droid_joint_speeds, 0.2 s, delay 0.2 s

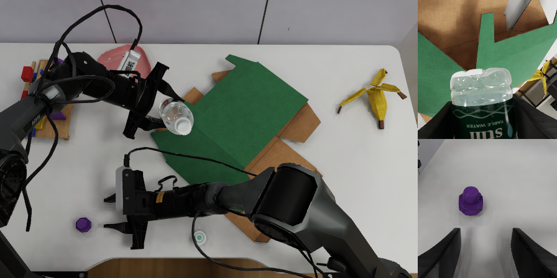R joints 62 134 -66 -42 -39 12, 168 207 37, -2 89 -46, 99 7 9, 50. L joints -12 110 -74 -51 55 -32, 366 73 137, 6 -68 -73, 74 -46 49, 56. Camera -5 2 856, 39 -1 -92, 0 -100 1

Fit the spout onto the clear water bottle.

[-0.03, 0.12, -0.04, -0.11, -0.28, 0.15, 0.53, 0.00, 0.00, 0.00, 0.00, 0.00, 0.00, 0.86]
